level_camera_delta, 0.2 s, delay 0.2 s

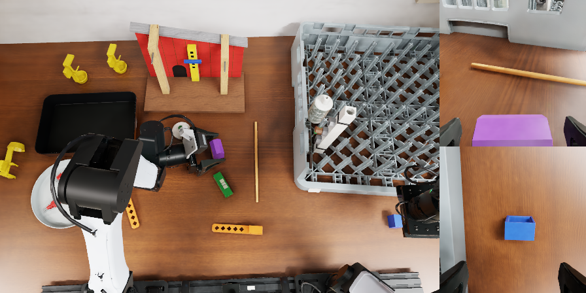R 437 703 103, 19 98 1, -5 2 -100, 66. L -6 759 292, 95 19 24, 24 -2 -97, 75. Camera 792, 0 93 36, 100 0 0

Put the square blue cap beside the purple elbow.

R497517495497499502499 L472487492501499500501
